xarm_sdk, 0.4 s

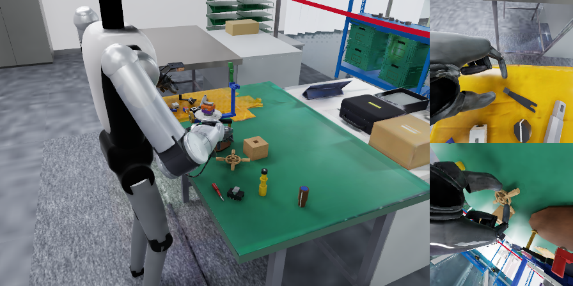R 344 -159 63, 23 -5 -97, 69 71 13, 31, tips 72 132 67, 40 133 143, 26 99 68, 2 107 72, -20 113 68. L 425 513 58, 55 -33 -76, -52 -85 0, 35, tips 52 -123 93, 5 -135 149, -8 -97 68, -29 -99 69, -49 -97 67. Camera -161 -1176 768, 38 77 -51, 90 -44 0
right.set_servo_cartesian([344.4, -158.5, 62.9, 172.4, 11.5, 134.5])
right.set_gripper_position(250)
right.move_thumb(71.5, 131.8, 67.0)
right.move_index(40.3, 132.8, 143.0)
right.move_middle(25.9, 99.5, 68.3)
right.move_ring(1.6, 106.8, 71.6)
right.move_little(-20.5, 113.1, 67.7)
left.set_servo_cartesian([425.0, 512.6, 57.8, -180.0, -40.1, -31.3])
left.set_gripper_position(309)
left.move_thumb(52.0, -123.1, 92.7)
left.move_index(5.3, -135.4, 149.0)
left.move_middle(-8.4, -96.6, 67.7)
left.move_ring(-29.4, -99.3, 69.3)
left.move_little(-49.2, -97.3, 67.4)

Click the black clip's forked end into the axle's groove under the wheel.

right.set_servo_cartesian([347.5, -179.1, 59.3, 168.1, 0.8, 120.4])
right.set_gripper_position(284)
right.move_thumb(71.1, 132.0, 66.6)
right.move_index(40.2, 132.3, 142.7)
right.move_middle(25.9, 99.4, 68.5)
right.move_ring(1.6, 106.9, 71.4)
left.set_servo_cartesian([425.1, 512.5, 57.8, -180.0, -40.2, -31.2])
left.set_gripper_position(295)
left.move_thumb(52.1, -123.0, 92.9)
left.move_index(5.2, -136.0, 149.3)
left.move_little(-49.2, -97.4, 67.3)
